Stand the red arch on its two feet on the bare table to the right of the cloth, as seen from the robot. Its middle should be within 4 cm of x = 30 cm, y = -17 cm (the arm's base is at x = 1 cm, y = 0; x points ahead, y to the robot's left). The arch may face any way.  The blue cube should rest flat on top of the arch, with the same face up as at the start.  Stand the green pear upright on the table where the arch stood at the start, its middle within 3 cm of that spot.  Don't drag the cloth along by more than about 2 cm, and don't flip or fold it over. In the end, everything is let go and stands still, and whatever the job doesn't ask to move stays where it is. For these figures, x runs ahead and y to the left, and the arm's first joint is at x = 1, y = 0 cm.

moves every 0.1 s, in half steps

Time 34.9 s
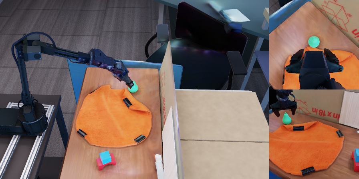C544 R493688456535587535430500571051

hold
hold
hold
R511520511
R520538518502500498500
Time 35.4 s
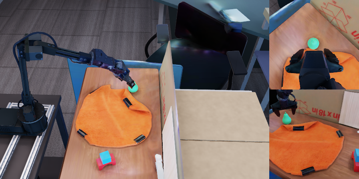C544 R495689457537586535431500572051

R518550520
R514544515
R511532513
R509526511
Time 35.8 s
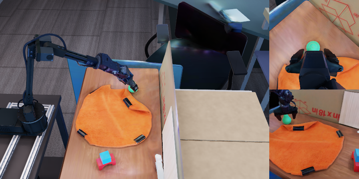C544 R498697460536586535431499572051

R507522509
R505518508
R505516506
R505514508
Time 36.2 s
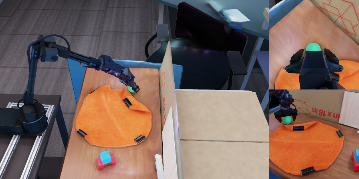C544 R499700461536586535431499572051

R505514508
R505514506
R502508504
R500504502
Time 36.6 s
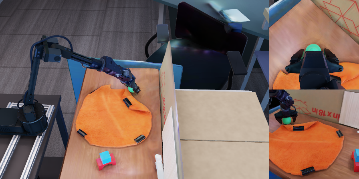C544 R500702462536586535431499572051

hold
hold
hold
R500500500498498498476
R500500500500498500476
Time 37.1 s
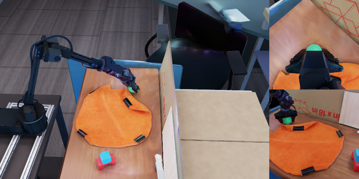C544 R500702462536586535430500572040

R500500500500500500486
R500500500500500500490
R500502498500500500490
R500502500500500500490
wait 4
R504472502
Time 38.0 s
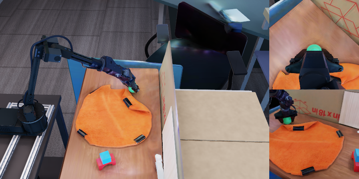C544 R500701462536586536430500572037

R511446505
R536448518
R553462529
R537482522
